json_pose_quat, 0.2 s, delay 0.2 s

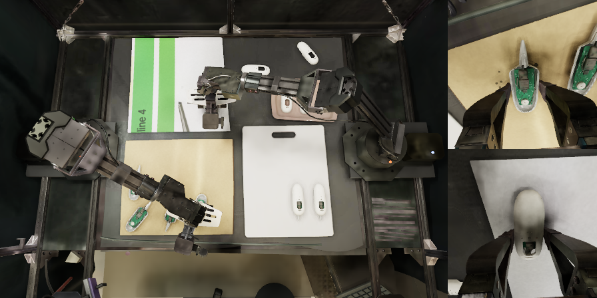R 151 55 20, -1 0 -100, -1 100 0, 37. L -197 96 21, 0 0 -100, 22 98 0, 36. Camera -218 16 986, 22 0 -98, 0 -100 0
{"right": {"position": [0.151, 0.055, 0.020], "rotation": [0.003, 0.005, -1.000, 0.001], "gripper": 0.037}, "left": {"position": [-0.197, 0.096, 0.021], "rotation": [0.000, -0.111, -0.994, 0.001], "gripper": 0.036}}

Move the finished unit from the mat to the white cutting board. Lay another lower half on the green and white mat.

{"right": {"position": [0.151, 0.055, 0.040], "rotation": [0.003, 0.006, -1.000, 0.000], "gripper": 0.031}, "left": {"position": [-0.197, 0.096, 0.022], "rotation": [0.000, -0.111, -0.994, 0.000], "gripper": 0.031}}
